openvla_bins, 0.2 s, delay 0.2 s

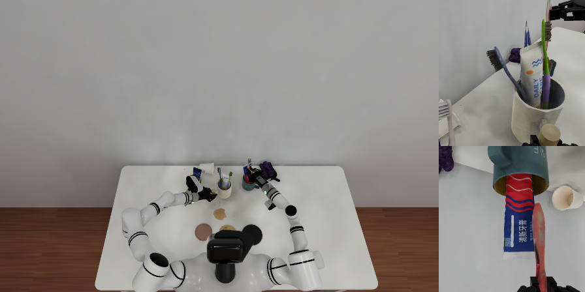R 161 126 1422, -52 -56 65, -85 44 -30, 13. L -32 258 1460, 61 4 79, 56 68 -47, 22. Camera 1469, 1 -57 -82

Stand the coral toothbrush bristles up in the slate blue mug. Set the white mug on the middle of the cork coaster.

129 127 128 128 129 128 0 130 144 117 127 134 136 0
